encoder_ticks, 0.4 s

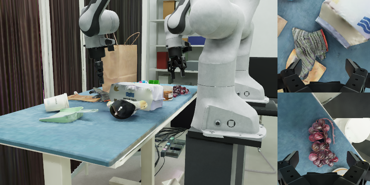R joints -7 -12 1 -166 11 142 66, 294 -265 95, -18 14 -97, -78 59 23, 85. L joints -10 23 -6 -118 -6 136 88, 550 77 103, -10 -9 -99, -59 81 -2, 77. Camera -151 1079 279, 44 -88 -19, -89 -45 0
1969,1913,2055,160,2176,3665,2802,85,1938,2305,1978,707,1982,3597,3050,77

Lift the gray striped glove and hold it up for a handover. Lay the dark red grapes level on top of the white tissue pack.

1981,1967,2056,152,2197,3726,2785,85,1978,2389,1959,803,1875,3500,3023,62
